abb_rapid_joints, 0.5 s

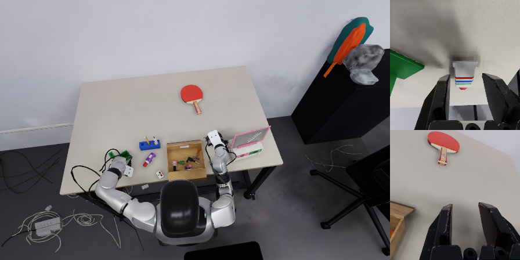R joints -32 -18 0 -11 -22 63 27, 416 -168 127, 92 6 -38, 20 -91 35, 30. L joints -76 71 -115 21 1 19 -55, 273 384 22, 5 50 -86, -100 10 0, 35. Camera -134 -40 1051, 54 -2 -84, -5 -100 -1
T_ROB_R: MoveAbsJ [-32.2,-17.7,-0.2,-10.6,-21.7,63.5,27.1], vmax, fine, tool0;
T_ROB_R: g_MoveTo 30.0;
T_ROB_L: MoveAbsJ [-76.1,70.9,-115.1,20.6,0.9,18.5,-55.2], vmax, fine, tool0;
T_ROB_L: g_MoveTo 35.2;

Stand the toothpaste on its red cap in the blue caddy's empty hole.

T_ROB_R: g_MoveTo 30.3;
T_ROB_L: MoveAbsJ [-73.7,68.8,-115.0,25.8,-0.2,15.9,-53.1], vmax, fine, tool0;
T_ROB_L: g_MoveTo 29.6;
